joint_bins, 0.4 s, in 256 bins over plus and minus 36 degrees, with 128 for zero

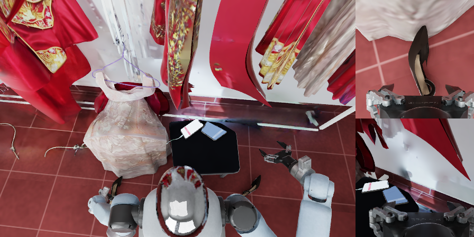R joints -126 51 108 122 50 -35 -50, 306 -449 723, 75 31 -58, 38 -92 1, 104. L joints 71 -77 -74 -49 50 -6 41, 143 531 81, 29 3 -96, -41 -90 -15, 104. Camera 2 5 1747, 41 0 -91, -2 -100 -1

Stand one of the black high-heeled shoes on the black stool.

128 128 128 128 128 128 128 255 107 144 144 180 124 117 102 255
